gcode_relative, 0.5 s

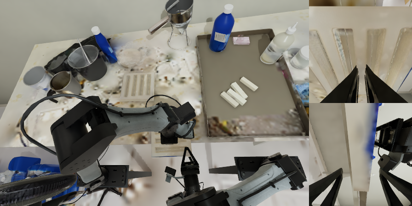R 76 -35 14, 100 4 -6, 6 -1 100, 82. L 151 31 27, 0 2 -100, -100 2 1, 16. Camera -2 4 695, 43 12 -90, -4 -99 -15

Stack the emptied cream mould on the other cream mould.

T1 G91 G1 X-16.2 Y-9.6 Z75.6 A3.2 B8.9 C0.2 S89.1
T2 G91 G1 X49.8 Y21.7 Z47.8 A0.4 B0.4 C10.8 S0.0
